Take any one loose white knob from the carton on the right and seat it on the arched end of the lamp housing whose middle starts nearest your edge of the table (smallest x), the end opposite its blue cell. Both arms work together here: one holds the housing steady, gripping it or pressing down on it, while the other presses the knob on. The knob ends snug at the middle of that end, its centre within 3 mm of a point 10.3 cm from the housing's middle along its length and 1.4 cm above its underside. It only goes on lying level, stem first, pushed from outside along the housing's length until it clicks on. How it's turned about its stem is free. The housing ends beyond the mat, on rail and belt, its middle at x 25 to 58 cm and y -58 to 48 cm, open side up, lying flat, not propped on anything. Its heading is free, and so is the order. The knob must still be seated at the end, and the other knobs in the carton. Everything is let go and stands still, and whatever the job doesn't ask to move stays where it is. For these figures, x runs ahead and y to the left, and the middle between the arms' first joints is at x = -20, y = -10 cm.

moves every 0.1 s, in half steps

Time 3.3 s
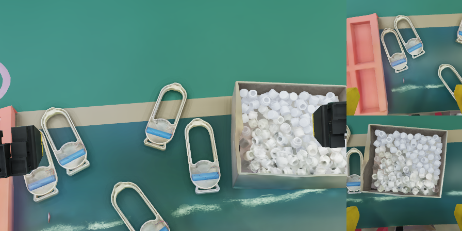C563 R571626312496588548600500508095 L434626301496588547600500509094

R492520519494498499487 L519522494504494502500
R486540539490498499487 L539544490508488503500
R482558554484496498493 L554558484512482503500
R485546545488498499500 L535526494516482504500
R485542545490500497486 L526518503521476506500
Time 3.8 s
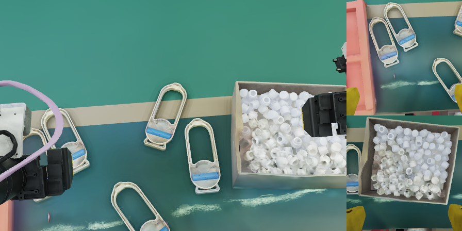C563 R568634318495592540599500511079 L443637296494588547599500512094

R483540546490500497486 L527526507523472507500
R478552556488498497493 L542548499519472506500
R485544545490498497500 L526528501518476504500
R485540545490498497487 L522524504522470504495
R483540546490498497487 L526528505524468505495
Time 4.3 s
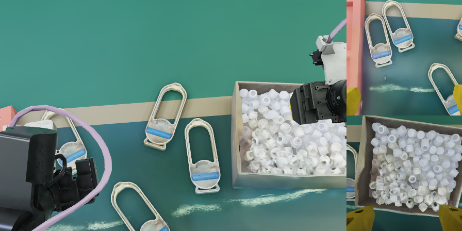C563 R565644326496595532599500513060 L451646294486585552598503521091

R478550556486498496492 L543546497521470506500
R483536546492498497500 L524528501520472504500
R483530546494498497486 L520526502522468502500
R483528548494498497487 L524530503524466503500
R477540560490496497493 L539546494524468505500
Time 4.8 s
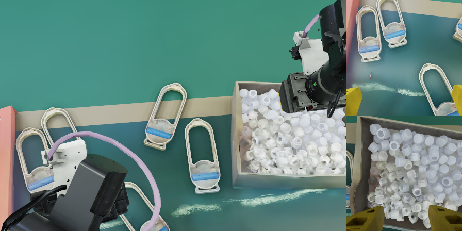C563 R562653334496597524599500515044 L460655292479581555595504529090

R481536546490498497500 L525532497518472504500
R481540540488498497488 L520532500520468504500
R481536542487498494488 L524534499522466502500
R478544552485496494494 L537552492521468506500
R482540532484496496500 L525538495518474504500
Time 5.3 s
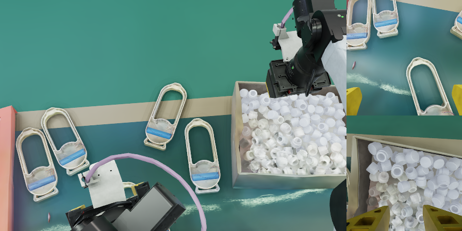C563 R558664347497599517598500518032 L471667290470577557591506540090

R484550520478496496500 L521534496522472504495
R486548519476496495500 L527534495524472503495
R483552528474494495500 L535546490521472506500
R484550514476494495500 L523538491517476506500
R491532493480496496500 L515526494518478504500
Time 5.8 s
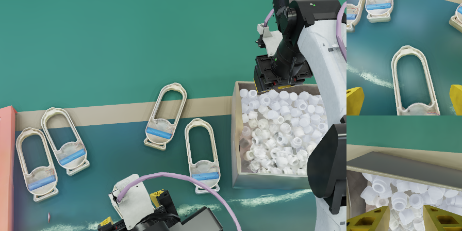C563 R555675355498600506598501520032 L480677288462572558586504552085

R494508479486496496500 L510514497520480504500
R496492483492498497500 L515516496517484506500
R495492487494498497500 L512512497515486506500
R495494489494498497500 L510504501513488506500
R495494489494498497500 L506498503511490505500
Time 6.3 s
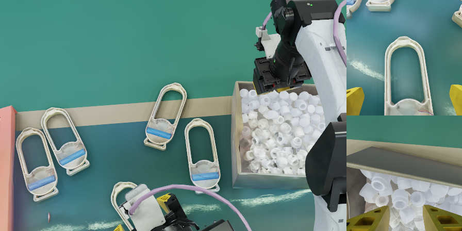C563 R555674354499600504598500520032 L484683286457569558581500559085

R497498490494498497500 L504496500509494507500
R499504492 L502496498509496509500
R501508494 L502498498509496511500
R502506498 L502498498507496511500
L496494500507496511500
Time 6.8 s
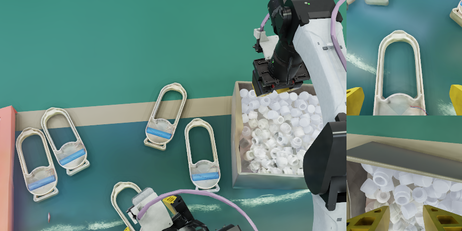C563 R555675352500600501598500521032 L487686286456568559579498562085

L490488501505498511500
L488486501505500513500
L488486501503502512500
L488486501502502514500
L488486501502502514500
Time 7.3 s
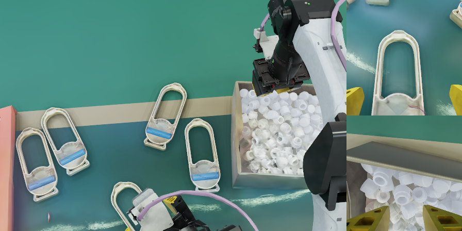C563 R555675352500600501598500521032 L487685286455567559578497563085

L488488501503502512500
L490492499501502508500
L492496499
L496498498
hold
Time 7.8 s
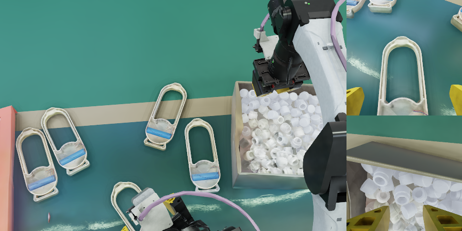C563 R555675352500600501598500521032 L485684286452564560579500562085

hold
hold
hold
R496510498498500500500 L489522507
R494520495494500499500 L480540514
R495526493492500499500 L476550517
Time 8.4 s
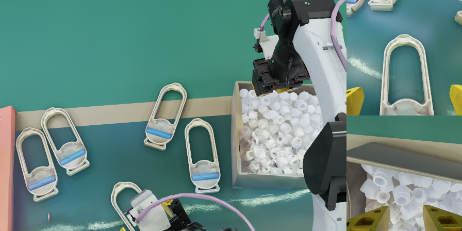C563 R555675352500600501598500521032 L483687286452564560579502561085

R493532491490500499500 L481546522
R493526491492500499500 L494532521
R495526491492500499500 L500528518
R495530491490500499500 L502528514
R497534492488500499500 L499530512
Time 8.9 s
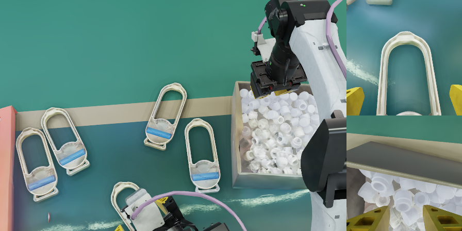C563 R554677352500600499598500521032 L482692288453564560579500561085

R497536492488500497500 L497528512
R497528492490500497500 L495524511
R497514492494500497500 L497522512
R497508492 L495524509
R497506492 L495524509
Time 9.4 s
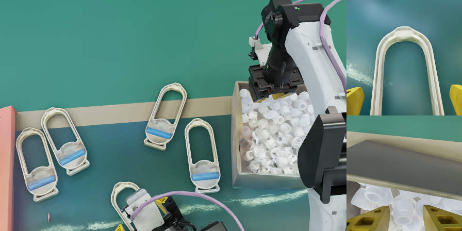C563 R554682352501600495598500521032 L481696289453565560579500561085

R497506492 L495518508
R497506492 L497512508
R497506492 L497508508
R497506492 L495508506
R499506494 L493508505
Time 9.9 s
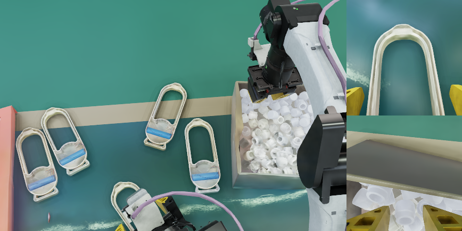C563 R554682352501600495598500522032 L481697289454565561579500561085

R501506494 L493508505
R501504494 L494506503
R500504496 L498504502
hold
hold
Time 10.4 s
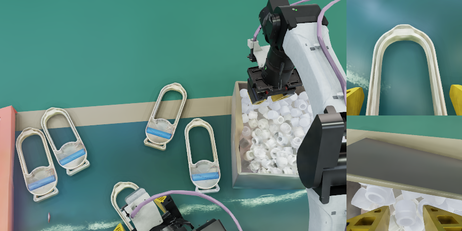C563 R554682351502600494598500521032 L481698290453564561579500561085

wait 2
R500504498
R502506498
R500506498500500500478 L500500500500500500469
R500504500500500500478 L500500500500500500469
R500500504502500500488 L500500500500500500484
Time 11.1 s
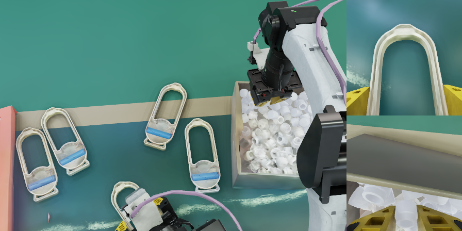C563 R554683350502600492598500521019 L481698290453564561579500561068

R499498506504500500491 L500500500500500500487
R499498506504500502491 L500500500500500500487
R499498506504500500491 L500500500500500500487
R499470506511498505490 L500470500
R499442506519494508490 L500440500
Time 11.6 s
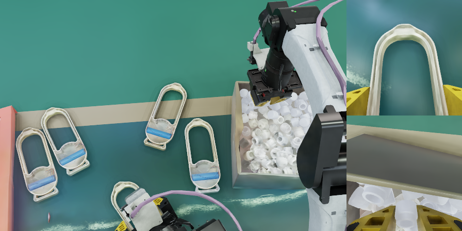C563 R554683350502600492598500521019 L480697290453564560579501561068

R485426488529492511490 L497440506500512500490
R471412469535490514490 L498448514502522498490
R456404457540488517490 L494470515500530500490
R440414459546486519490 L492484517500536502490
R434436460548486519490 L502486522502540500490
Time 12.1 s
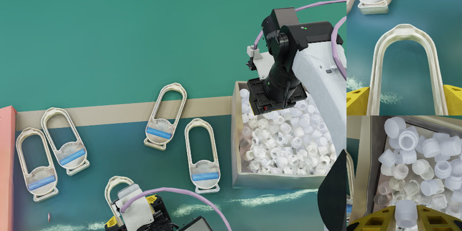C563 R549673339497600507596501527019 L476692291459565565586503551068

R436452461544488519490 L511482525502540496490
R437460465544490521490 L519482528503540492490
R435462469548492521490 L523484529503542490490
R436462465548494523490 L523486529501544490490
R432460464548494523490 L525484529501546490490
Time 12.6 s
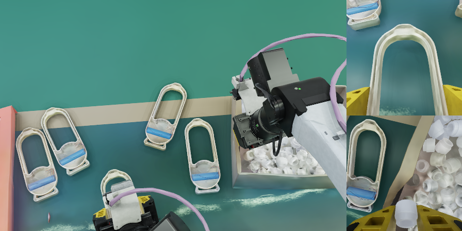C563 R538672324488596524594503535019 L472691293472565571594506532068

R431458466550494524490 L529482529503546488490
R433460466548494523490 L533480530505548489490
R436460465548494523490 L533480530505548489490
R437458467548496523490 L535476532506550487490
R437458467548498523490 L535474532508550485490
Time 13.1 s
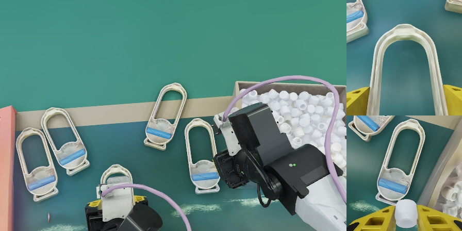C563 R526671310476588541590504544019 L470692296487568572599507512068

R437458465548500523490 L537472532508552485490
R439458465548500523490 L539470530510552485490
R441456465547502525490 L541466531512554485490
R444476478544502523490 L541464531512554485490
R445498488542504521490 L539462532514554485490
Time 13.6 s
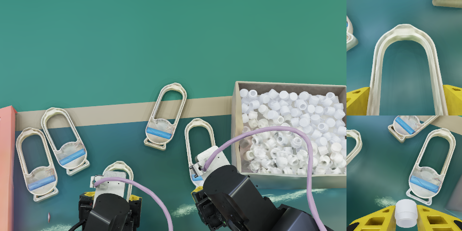C563 R515671297466577554585501552019 L468693298502571571600505492068

R446516494540504519490 L539460532516552486490
R457502505536506520490 L541458529518546486490
R453496507537508528490 L541456531518550484490
R447496504542508539490 L536456534518556484490
R453492503536506536490 L534454534518548486490
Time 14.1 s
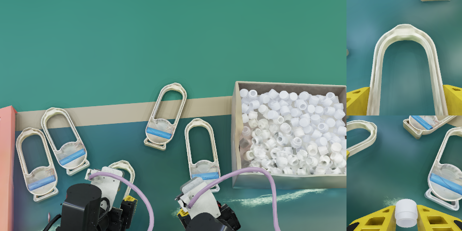C563 R509685290462566564583493556019 L466694300518574565596502472068

R461486506534506542490 L538446540520556486490
R458468511534508552490 L539436547524564485490
R463470510530506552490 L529438547522568484490
R469472511527508549490 L528442541522572486490
R474468519521510543490 L537448528522560486490
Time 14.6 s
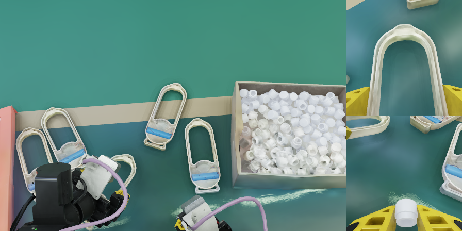C563 R507692288456555571583496555019 L465693304535573558587499450068

R476472519518510534490 L540450519522546486490
R480466520515508528490 L539454512520532486490
R482470514512506521490 L533456514517522488490
R487474509508504517490 L526456519517516488490
R491486505505502511490 L524456523517514488490
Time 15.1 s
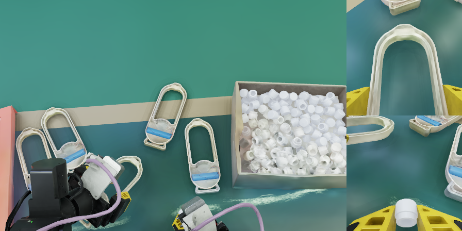C563 R506694289454550574585499553019 L468691305546571554578498437068

R496492504503502506490 L520458522517510490490
R496492504503502506490 L516468516513508491490
R496492504501500506490 L511480509509504495490
R496494504502500504490 L508486505506502497490
R494494503 L504490504
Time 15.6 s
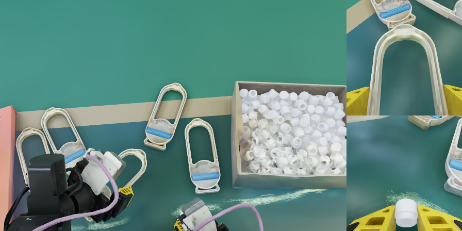C563 R507697289456552573585497553019 L470687307550566556575498434068

R494494503 L502494502
R491488505503500506490
R489480505503500510490
R487478507505500511490
R487478507505500511490
R487478507505500511490
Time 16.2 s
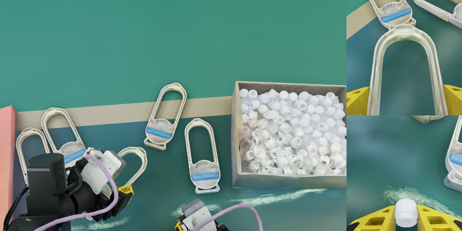C563 R507698288457553573584496553019 L470686307551565556575499434068

R487478505503500510490
R489480505503500510490
R491484505503500508490
R494490503
R496496502
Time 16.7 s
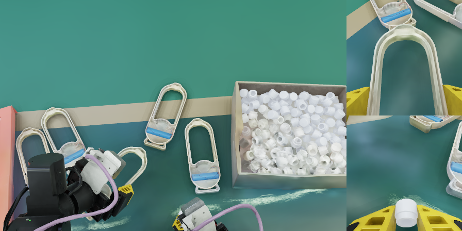C563 R506696289454550574585499553019 L470686307551565557575499434068

hold
hold
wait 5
R500508500
R500514500
R500516500
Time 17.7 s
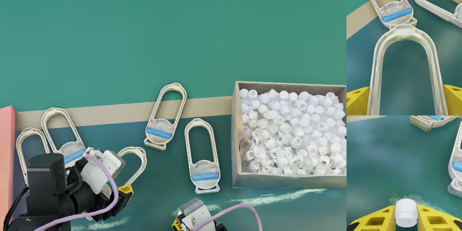C563 R505697289455551573584498553019 L470686307550565557575499434068

R502510500500500500518
R502502500500500502518
R502500498500500502513
R504502498
R504504498
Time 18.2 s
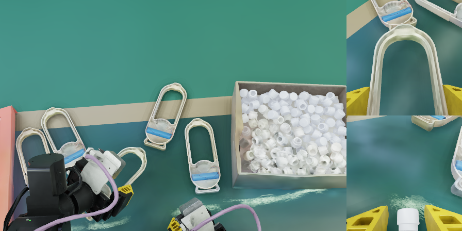C563 R505697289454550573584499554036 L470687307550565557575499434068

R506504499
R506506499487500491500
R506508499474500481500
R504504498463500474500
R502508496457500471500
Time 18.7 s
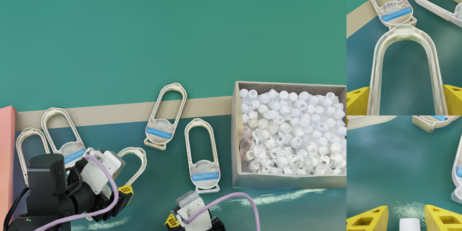C563 R503694291455557569585502553036 L470687307550565557575499434068

R515528488450498462500
R526542481447498456500
R529538477444498458500
R525530477446498460500
R525528477446498460500
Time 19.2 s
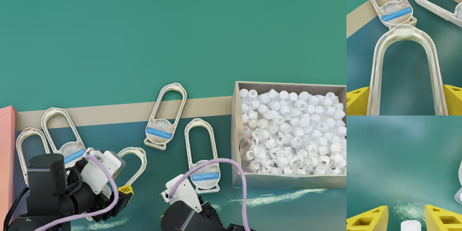C563 R502696292468580550585501553036 L470687307550565557575499434068

R525526475446498460500
R527522475446498462500
R527518473446498462500
R527514473446498462500
R527512471446496462500
